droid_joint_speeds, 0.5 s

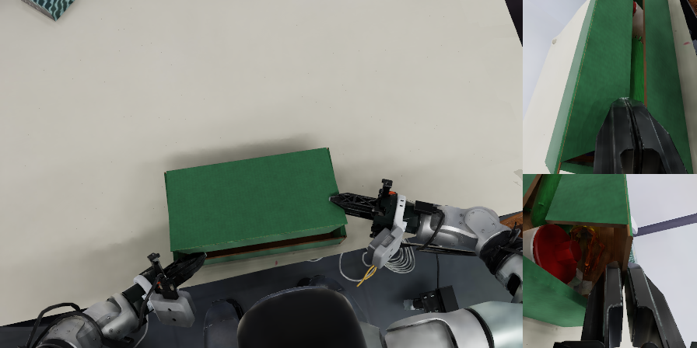R joints -7 -78 31 -4 -24 -49 -20, 230 -124 116, 47 87 -14, 34 -3 94, 2. L joints -59 99 -102 -19 -1 -44 16, 196 109 100, 40 -86 -32, -71 -6 -70, 0. Camera 76 37 933, 27 -6 -96, -23 -97 0

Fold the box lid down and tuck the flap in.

[0.06, 0.18, -0.06, 0.08, -0.44, 0.05, -0.28, 1.00, 0.01, 0.16, -0.02, -0.20, -0.08, 0.08, -0.10, 1.00]
